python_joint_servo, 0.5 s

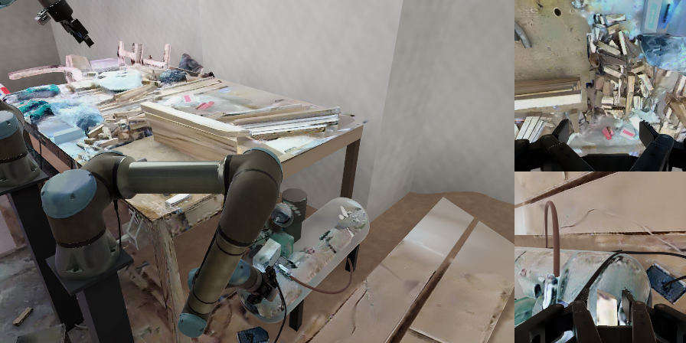R joints 35 -5 117 -223 -56 -140, 486 -503 -324, 61 9 -79, -79 0 -61, 44. L joints 72 -127 112 -104 -81 -15, 374 370 430, 49 1 -87, 1 100 2, 88. Camera -199 -1113 649, 63 61 -48, 70 -72 0
right.servo_j([0.619, -0.093, 2.050, -3.886, -0.986, -2.435])
right.gripper.move(0.044)
left.servo_j([1.250, -2.214, 1.954, -1.807, -1.418, -0.254])
left.gripper.move(0.088)

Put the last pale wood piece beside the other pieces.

right.servo_j([0.639, -0.069, 2.009, -3.881, -0.993, -2.413])
right.gripper.move(0.004)
